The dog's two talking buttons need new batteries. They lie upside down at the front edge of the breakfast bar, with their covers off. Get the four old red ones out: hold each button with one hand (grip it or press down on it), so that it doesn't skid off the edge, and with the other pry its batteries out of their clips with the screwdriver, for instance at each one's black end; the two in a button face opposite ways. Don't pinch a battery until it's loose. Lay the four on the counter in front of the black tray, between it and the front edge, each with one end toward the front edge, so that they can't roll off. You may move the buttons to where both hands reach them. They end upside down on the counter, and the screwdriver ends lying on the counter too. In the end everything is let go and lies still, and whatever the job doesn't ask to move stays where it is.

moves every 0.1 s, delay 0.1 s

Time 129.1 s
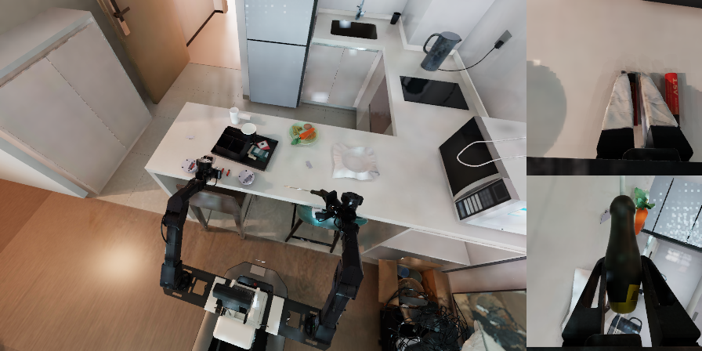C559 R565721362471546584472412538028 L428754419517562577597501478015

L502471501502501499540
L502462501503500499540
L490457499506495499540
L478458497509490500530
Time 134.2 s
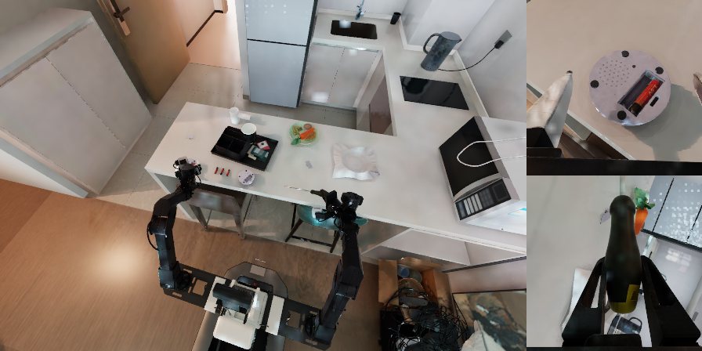C559 R565721362471546584472412538028 L391738415465535587593500537101

L497522506
L497514504
L497510506
L497507508
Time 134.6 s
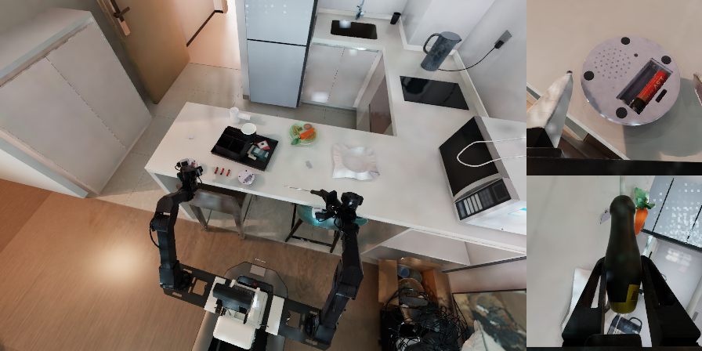C559 R565721362471546584472412538028 L390744417465536587593500537101

L496507508501500500500
L496506508
L497504507
L497502507
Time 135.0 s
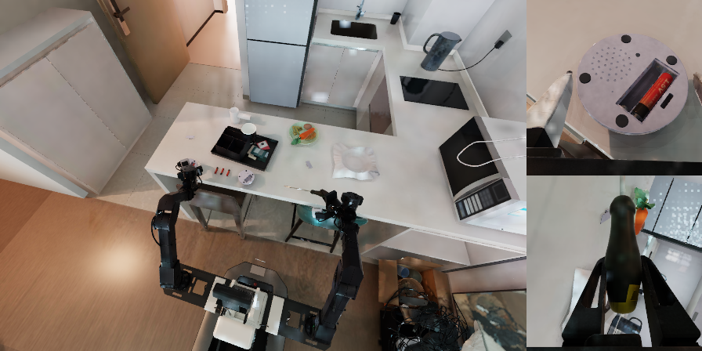C559 R565721362471546584472412538028 L389747420465535587593500537101

L497502507500500501500
L497502506
L499499503
L500497500501500499500
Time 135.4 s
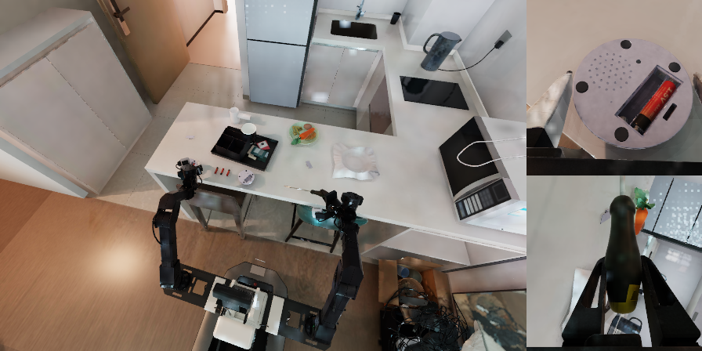C559 R565721362471546584472412538028 L389748422465535587593501537101

L500496500
L500497500
L500497500
L500497501
L500496501
L500497501
L500497500
L500497500
L500497501
L500496501
L500497500
L500497500
L500496501
L500496501
L500497500
L499497500
L500497501
L500496501
L500496501
L500497500
L499497500
L500497500
L500497501
L500497501
L500496501
L500497500501500500460
L500497500501500500460
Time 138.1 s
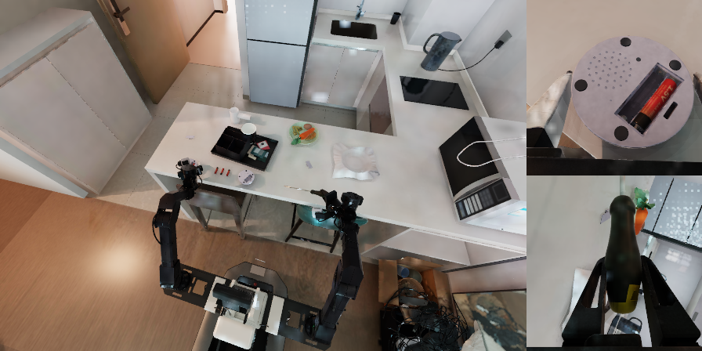C559 R565721362471546584472412538028 L389749422465535587593501537094

L500497501501500500460
L500497501501500500460
L500497501501500500460
L500497500
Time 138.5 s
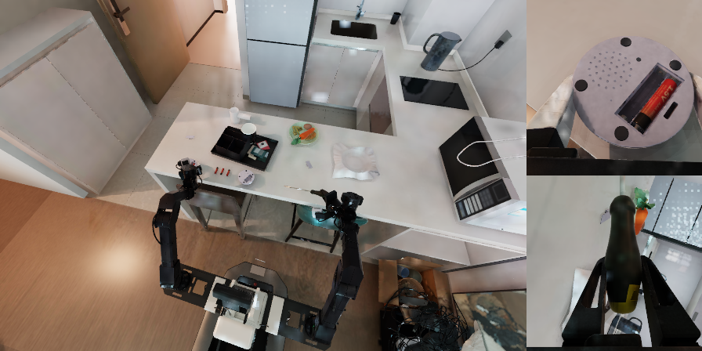C559 R565721362471546584472412538028 L389749422465535587593501537088

L500497500
L502488500501501500490
L504480500501502500490
L508468499502505501490
L511460498503506502490
L520461496503508502490
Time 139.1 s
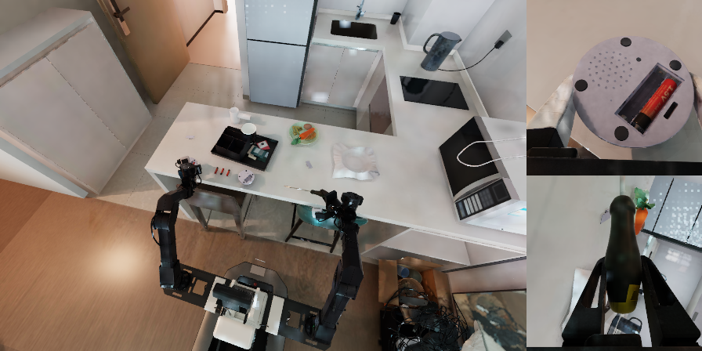C559 R565721362471546584472412538028 L390743421468536588594503533088

L529466494503511502490
L521478496502508502490
L523487494502508502490
L530492492502511503490
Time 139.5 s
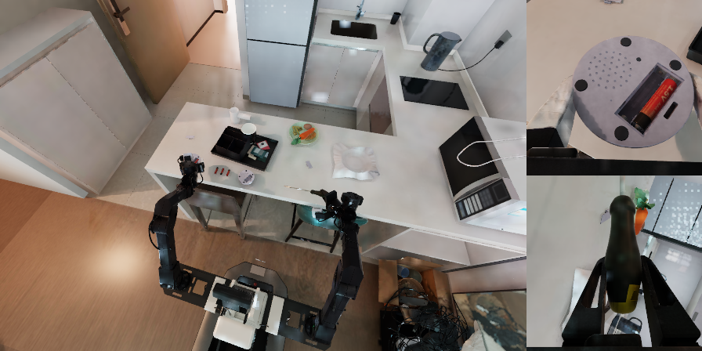C559 R565721362471546584472412538028 L399734419478534592598505521088

L533492491502512503490
L535491491502512503490
L536491491502512503490
L538493491502513503490
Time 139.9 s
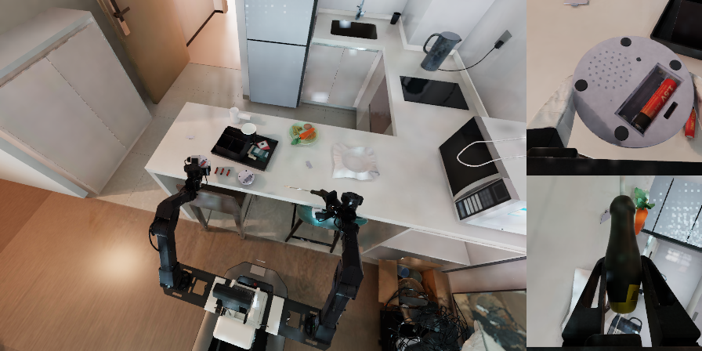C559 R565721362471546584472412538028 L411733416491533594599510506088

L538493490502513503490
L537494490503513503490
L538493490503513503490
L538494490502513503490
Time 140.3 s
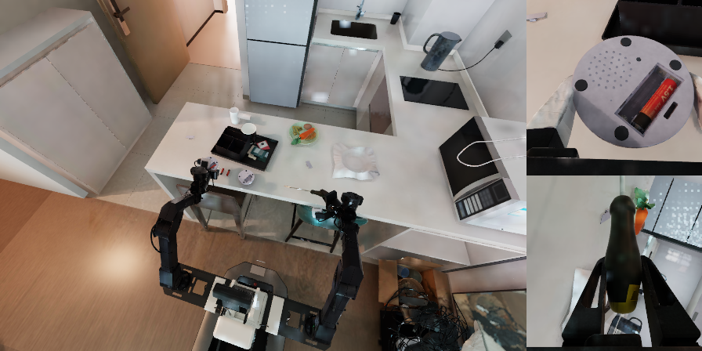C559 R565721362471546584472412538028 L425733412507532595598515488088

L538494490502513503490
L537493490502513503490
L538493490502513503490
L538493490502513502490
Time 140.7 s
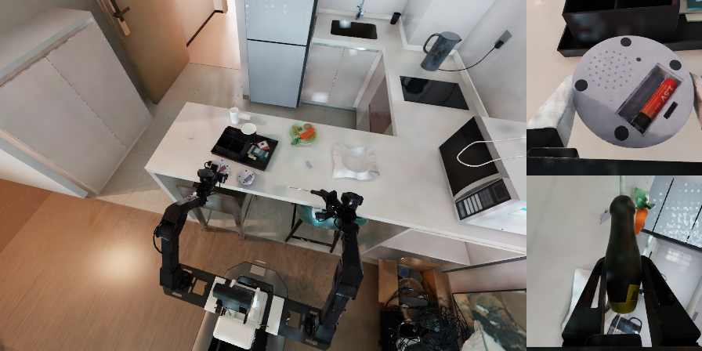C559 R565721362471546584472412538028 L440733409522532592593520470088

L538495490502513502490
R497498498499502499490 L538496491502513503490
R494495497498503498490 L538496491501513504490
R491493496498502498490 L538497490501513503490
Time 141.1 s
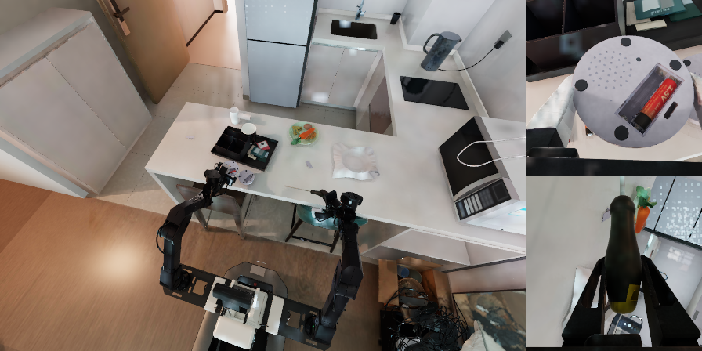C559 R564721362473548584472413540028 L454732405538532587586524454088

R488488496499503497490 L538496490502513503490
R487486495499504496490 L538496490502513503490
R484486494499504496490 L538496490501512503490
R484485494499504496490 L538496490501512503490
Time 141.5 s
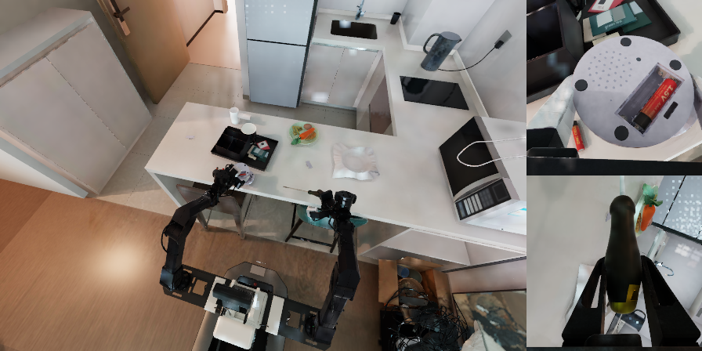C559 R560719361479552583470416545028 L468732401551534579575529440088

R482485493498504496490 L539496490502513503490
R482485493499504496490 L538497491502513503490
R481485493499504495490 L538500490501513503490
R481486493499505495490 L537503490501513503490
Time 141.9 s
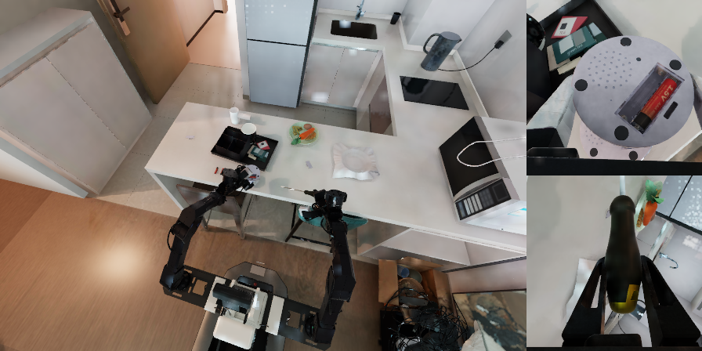C559 R554715359489556582467420550028 L483732397562536570561533428088

R481486494500504496490 L535504490501511503490
R479487493500504495490 L533509491501510502490
R479487492500505494490 L534514490501510502490
R481489494500503495490 L525512493501507502490
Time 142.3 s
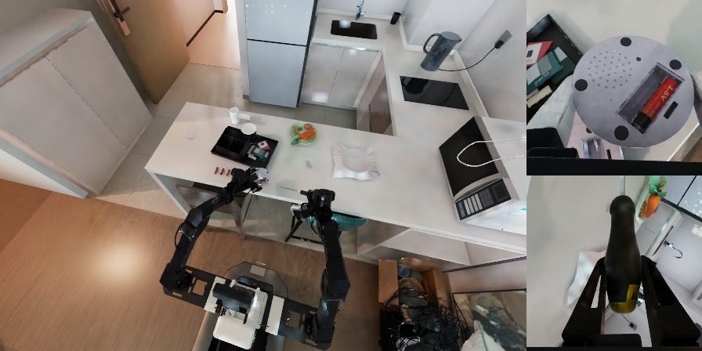C559 R548712356500558582465423554028 L496735393571538560548536420088

R479490493501504495490 L523516494501506501490
R477492492501506493490 L524518495502506500490
R469494491501505492490 L522522495502505500490
R470494491501505493490 L518524494500504500490
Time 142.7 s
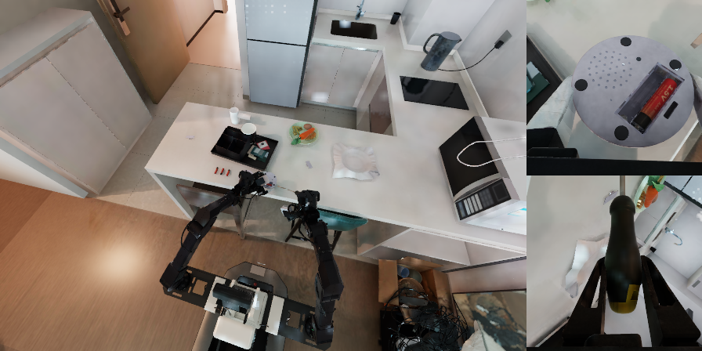C559 R540708353512556582462426556028 L505742391575539554541538417088

R480497495501503496490 L510516496
R484500496501502497490 L503504499
R488500496501503496490 L500496501
R485500496501502497490 L500496501
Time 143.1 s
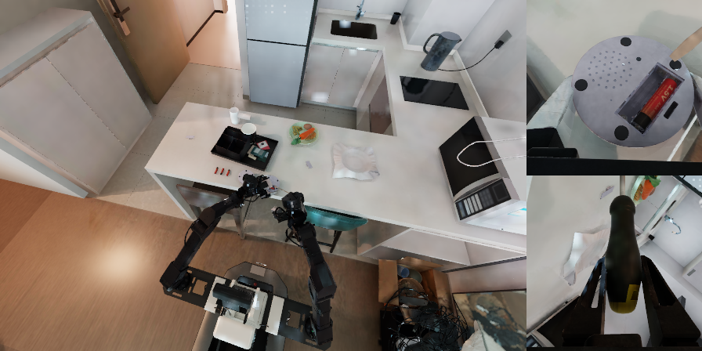C559 R532706351520554582460428557028 L508748390576540552538537416088

R487501496500502497490 L499496501500499500490
R492501497 L500496501
R496503500 L500495500
R501506502 L500496500
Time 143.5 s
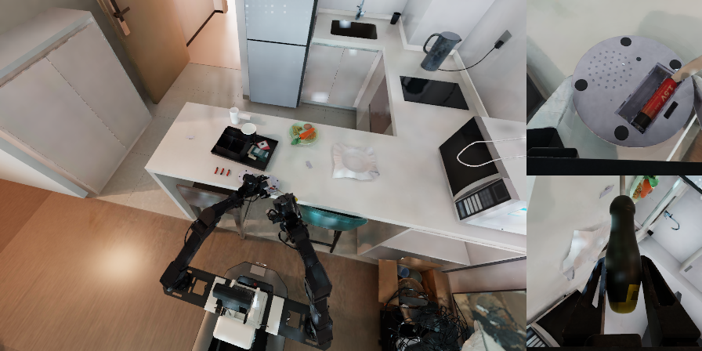C559 R528706350523553582459429557028 L508748390575540552538537416088

R502507502 L500496500
R502507501 L501495500
R503502500 L501495500
R503500499 L500496500
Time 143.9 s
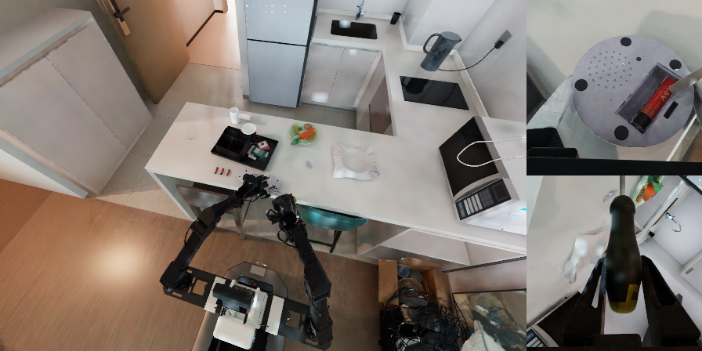C559 R528710351523553581459430558028 L508748390575540552539537416088

R503498499 L500496501
R502498499 L500496501
R502498499 L500496500
R502497499 L501496500
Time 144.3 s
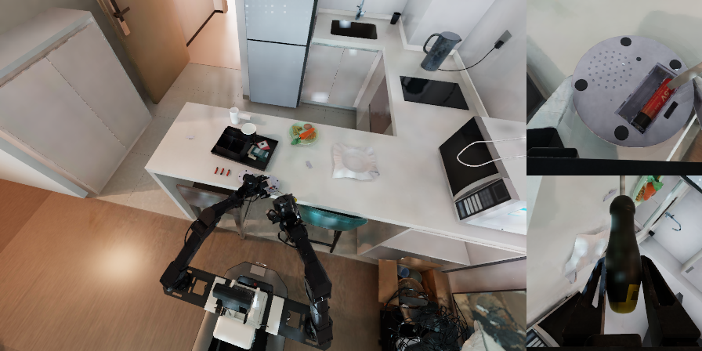C559 R528710351523553581459429558028 L508748390575540552539537416088

R502497499 L501496500
R501497499 L500496500
R501497499 L500496500
R501498499 L500496501
R501498499 L500496501
R501498499 L501496500
R501498499 L501496500
R501498499 L501496500
R501498499 L500496500
L500496500
L500496501
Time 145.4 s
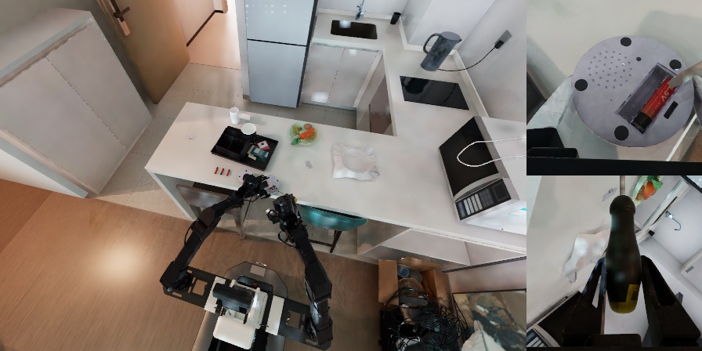C559 R528710351523553582459429558028 L508748390575540552539537416088

L500497501
L501497500
L501497500
L500497500
L500498500
L500498500
L500497501
L500497501
L500497500
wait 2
L501497500
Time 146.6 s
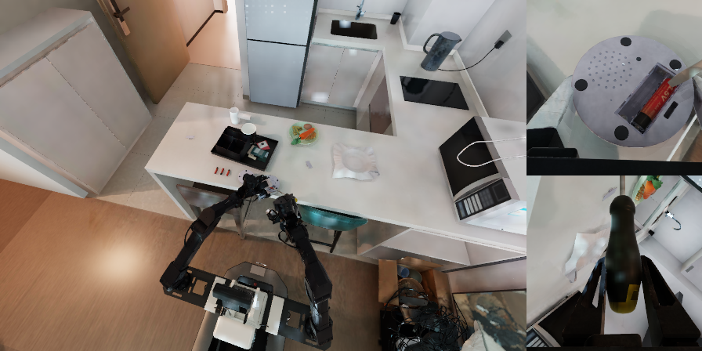C559 R528709351523553582459429558028 L508748390575540552539537416088

L501497500
L500497501
R502503500500501499490 L500498501
R504506500 L500498500
R504507501499501498490 L500498500
R503506501 L500498500
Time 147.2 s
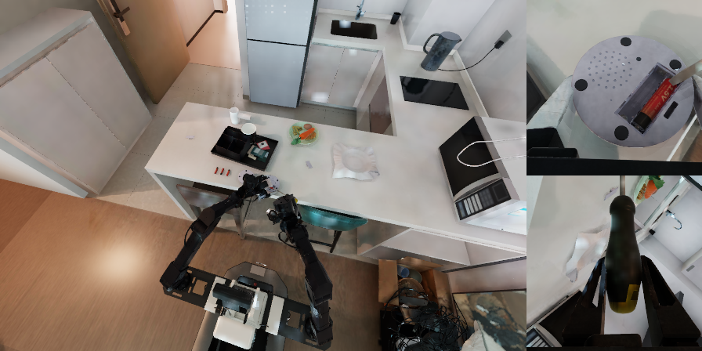C559 R529711351524553581459429558028 L508748390575540552539537416088

R503506502 L501498500
R504507502 L500498500
R505506502 L500498501
R504503502 L500498501
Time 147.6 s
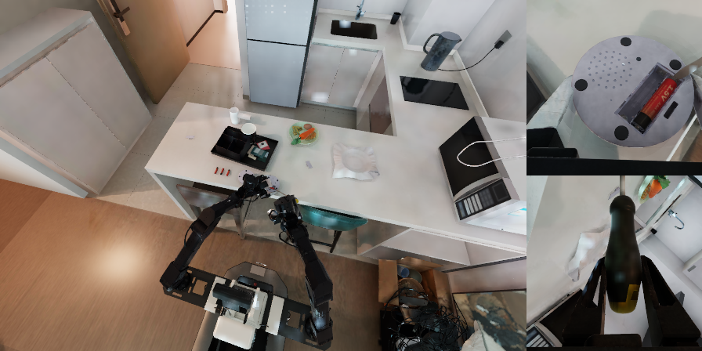C559 R530713351525553581459430559028 L508748390575540552539537416088

R502504502 L501498500
R500506503 L501498500
R497506504 L500498500
R495505504 L500498500
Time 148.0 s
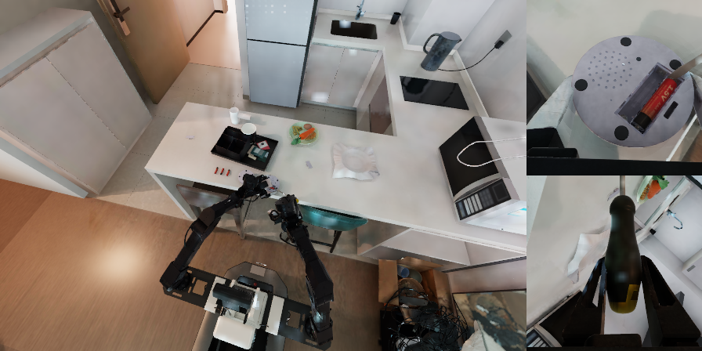C559 R531714352525552581459429558028 L508748390575540552539537416088

R502508503500499503490
R508511501501498507490
R516513499503497511490
R519514498504496512490 L501497500
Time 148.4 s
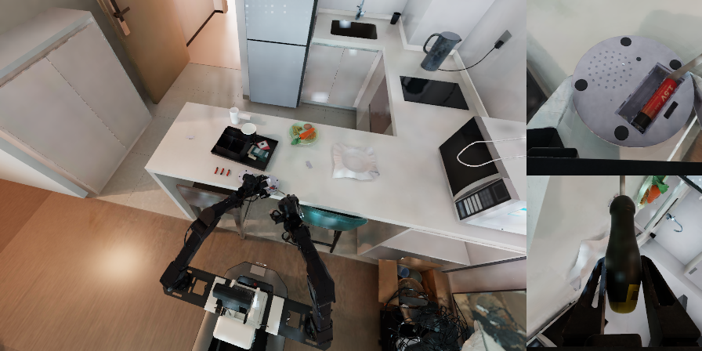C559 R532717353520553583462426556028 L507748390575540553539537416088

R520516498504496513490 L501498500
R519517498503497513490 L501498500
R517518499503497512490
R516519500503496512490
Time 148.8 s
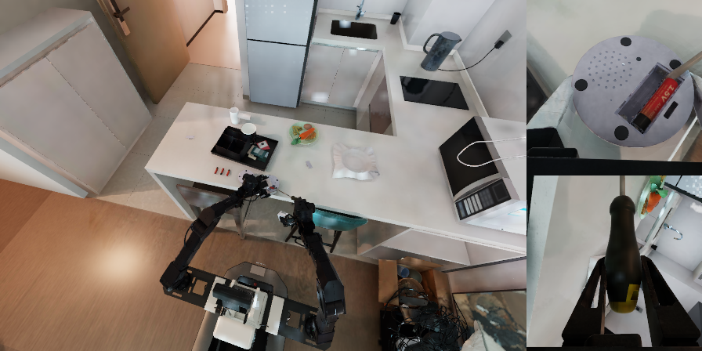C559 R539722353505550587474417549028 L507748390575540553539537416088

R515521501503496512490
R515520502503498511490
R512515501502499507490
R508508499
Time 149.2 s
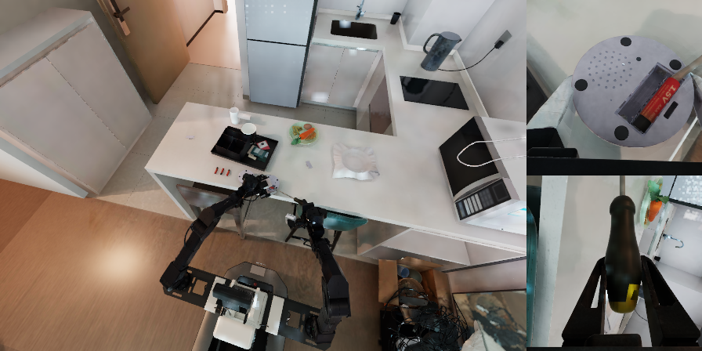C559 R544729353492545589485411544028 L507747390575540553539537416088

R506503497
R508501495
R509499494
R506500495
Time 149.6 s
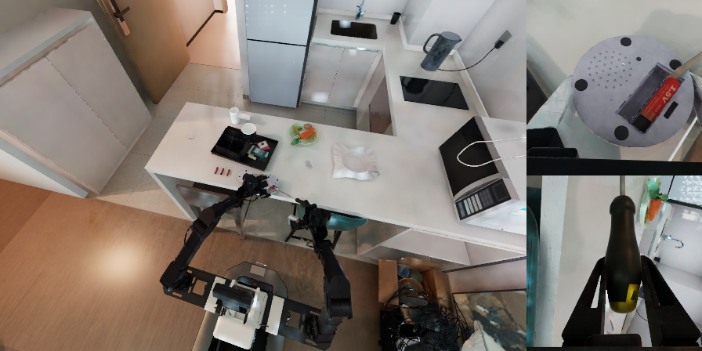C559 R546729352491544589486411543028 L508747390575540553539537416088

R506496496
R507491495
R506493497
R502495499
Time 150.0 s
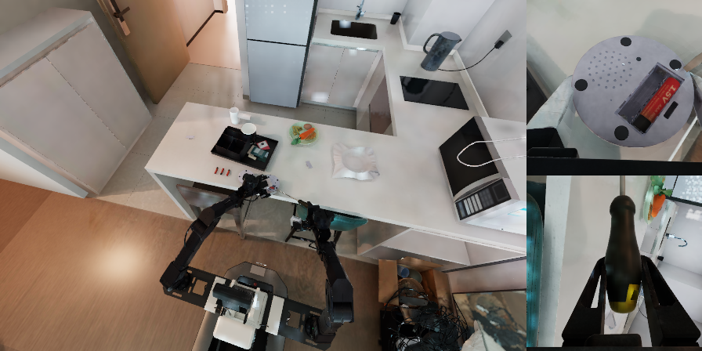C559 R549728350492546588487412545028 L508747390575540553539537416088

R499498501
hold
hold
R505493496
R510486492
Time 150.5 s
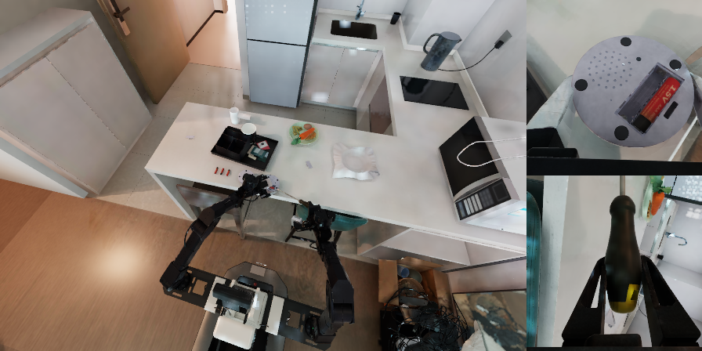C559 R549727350492546588486412545028 L508747390575540553539537416088

R517483491 L498492501500499499490
R519484492 L496483501500497499490
R517495497500502503490 L492472502501495499490
R515503502499504506490 L490464502501495498490
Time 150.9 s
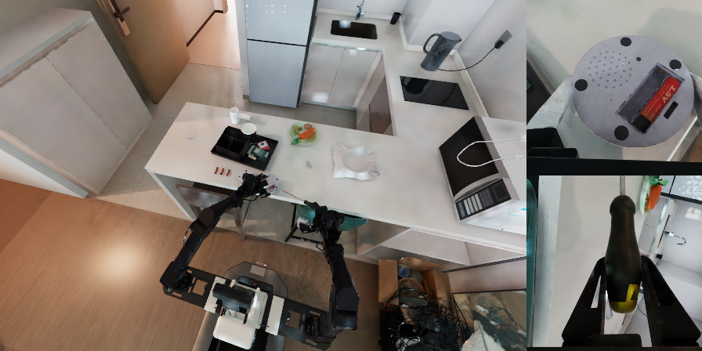C559 R555722347492546589487411545028 L507744390574540554541537417088

R516510506497506510490 L481466505500492497490
R519515508496507513490 L472471509500489496490
R513513506497504508490 L479485506500492498490
R512513506497504507490 L476494506500492498490
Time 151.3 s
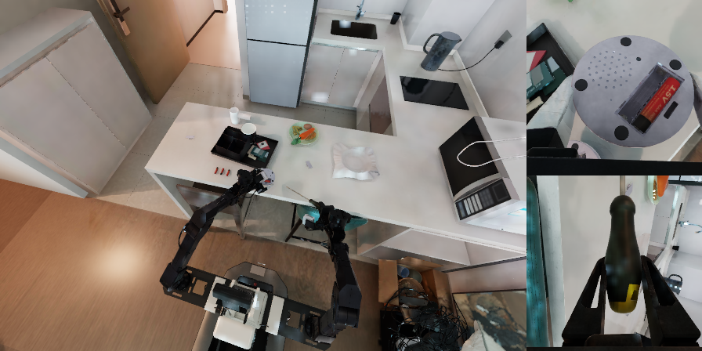C559 R562725348493547588502412547028 L500733392569537562552535422088

R513512507497506511490 L470498508499489497490
R515512506497506510490 L468497508499489498490
R514514506496506509490 L465495510500489497490
R513513506496506511490 L464496509500488496490
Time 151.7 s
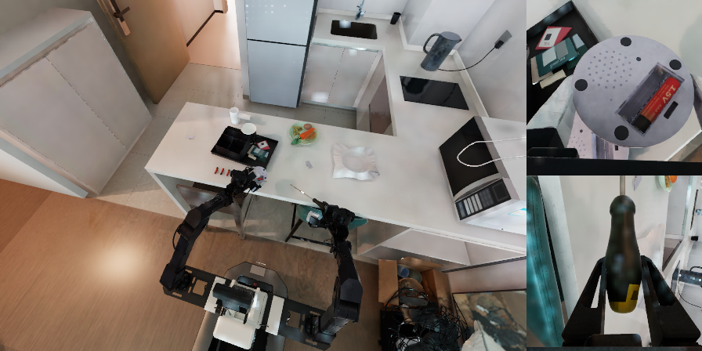C559 R566728349493549587517415550028 L489732395561535571563532430088

R512513507497506511490 L462499510500487497490
R513513506497506510490 L462500510499487497490
R511513506496506511490 L462500509499487496490
R511512506496507511490 L462498509500487496490
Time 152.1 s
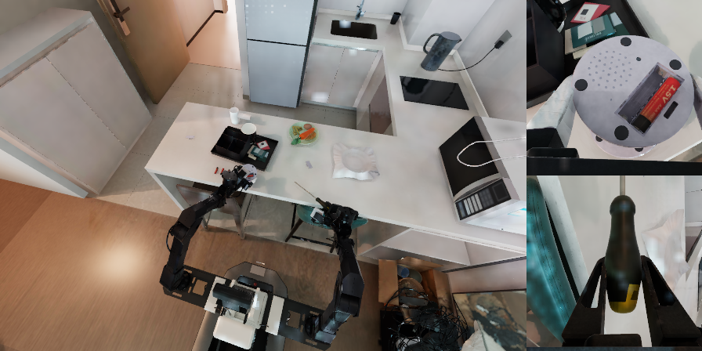C559 R571732351493552585534421551028 L475732399549533581577528442088

R510512506497506510490 L462499510500487497490
R510512506497506510490 L462500510499487497490
R510512506497507510490 L462499509499488497490
R509511506496507511490 L462499509500488497490
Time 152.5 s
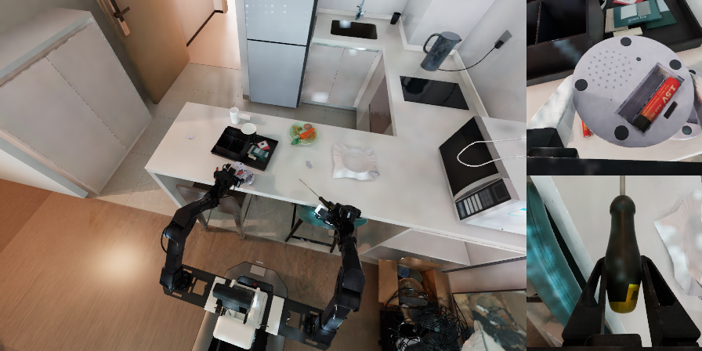C559 R575735353493554584550429550028 L461732403535532588587523456088

R508511506496506511490 L461499510500487496490
R508511506497506510490 L462500510499487496490
R507511506497507510490 L462500509499487497490
R506512506496507510490 L462500509499487497490
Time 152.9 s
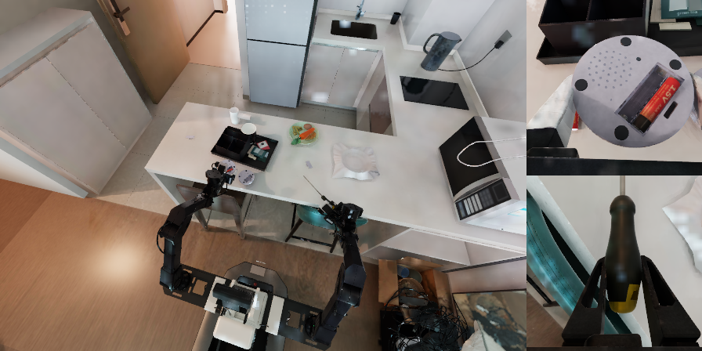C559 R578738355493556582564439547028 L446731407521531593595518473088

R505511506497506510490 L463500509499487497490
R506510506497507510490 L462501509499487497490
R505510506497507510490 L462501509499487497490
R505510507497507510490 L462500509499487497490
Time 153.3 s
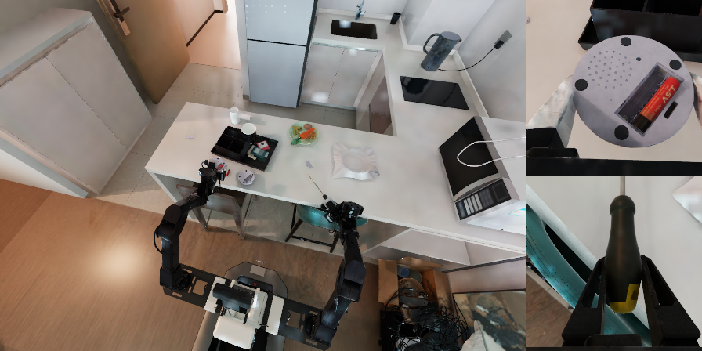C559 R580741357493558581577451542028 L432731411505532595599513490088

R505510507496507510490 L462500510499487497490
R504509507496507510490 L462501510499487497490
R504508507497507510490 L462503510499488497490
R504508507497507510490 L462506510499488497490
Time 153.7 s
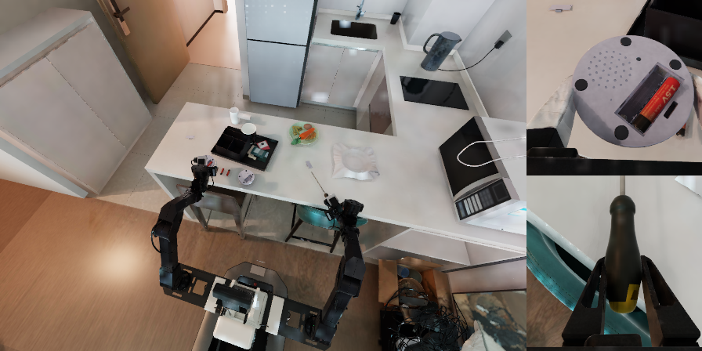C559 R581744359493561579587464535028 L417730414490532594599508508088

R503508508497508510490 L462509509498487497490
R502507508497507510490 L465510508498488497490
R503507510496507511490 L467514509499490498490
R504507511496509512490 L467518510499490498490
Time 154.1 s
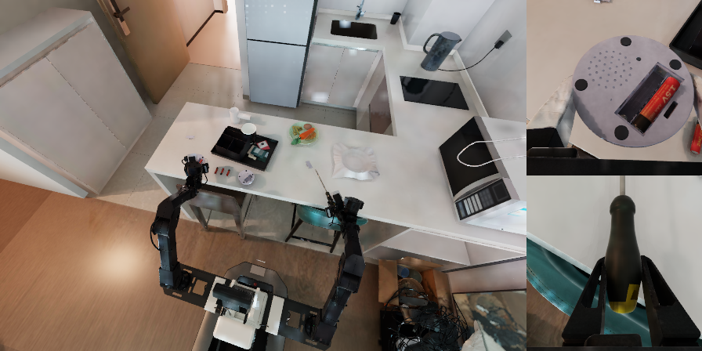C559 R582745362493562578594479526028 L403733418476534591597503524088

R503506509497507509490 L475514507500493498490
R505507511497507509490 L479520505499495499490
R507506514496508511490 L480525503499495499490
R507506513497507509490 L483524502498496499490
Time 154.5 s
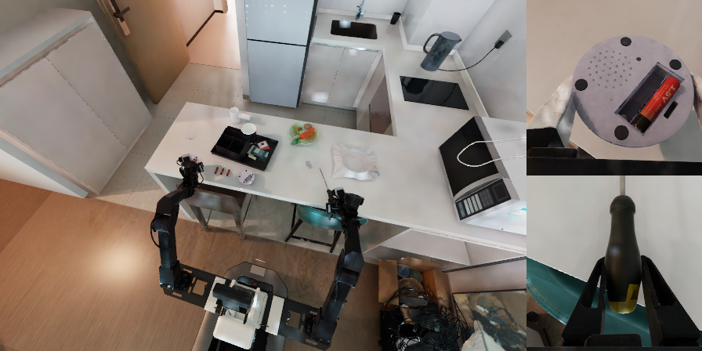C559 R584746366492564576599494515028 L394738420469534589594501533088

R504514507498503505490 L486524502498497499490
R501518502 L489521502499497500490
R501517501 L490518502
R501512500 L494513501
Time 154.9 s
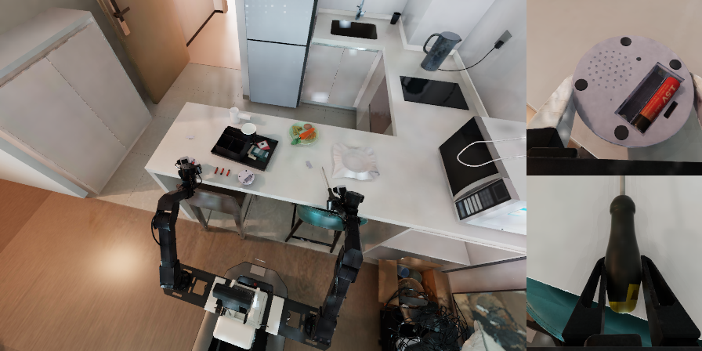C559 R585749368492565575599500511028 L389746421466535587593500537088

R500511501 L498506500
R500512501 L502500500
R499512500 L503498500499501500490
R499510500
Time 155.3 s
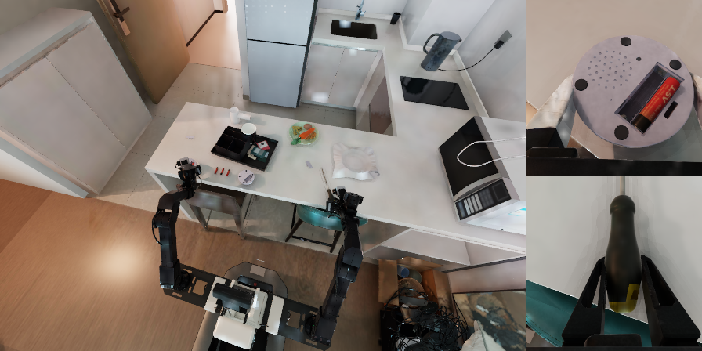C559 R585752368492565575599500511028 L388748422465536586593501538088

R499509500
R499510501
R499510500
R499506500
